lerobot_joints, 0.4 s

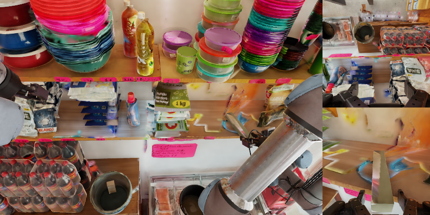R joints 30 -56 137 -188 -36 -248, 519 -516 20, 78 25 -58, 30 -95 -1, 66. L joints 71 -126 113 -102 -81 -15, 372 363 413, 45 1 -89, 2 100 2, 87. Camera -112 2 863, 71 -7 -70, -5 -100 5
{"right_j1.pos": 29.7, "right_j2.pos": -56.3, "right_j3.pos": 136.9, "right_j4.pos": -187.7, "right_j5.pos": -36.3, "right_j6.pos": -248.1, "right_grip.pos": 75, "left_j1.pos": 70.9, "left_j2.pos": -125.9, "left_j3.pos": 113.0, "left_j4.pos": -101.7, "left_j5.pos": -80.9, "left_j6.pos": -14.7, "left_grip.pos": 99}

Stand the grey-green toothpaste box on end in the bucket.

{"right_j1.pos": 30.4, "right_j2.pos": -55.2, "right_j3.pos": 136.3, "right_j4.pos": -189.2, "right_j5.pos": -36.5, "right_j6.pos": -247.0, "right_grip.pos": 75, "left_j1.pos": 70.9, "left_j2.pos": -125.9, "left_j3.pos": 113.0, "left_j4.pos": -101.7, "left_j5.pos": -80.9, "left_j6.pos": -14.7, "left_grip.pos": 99}
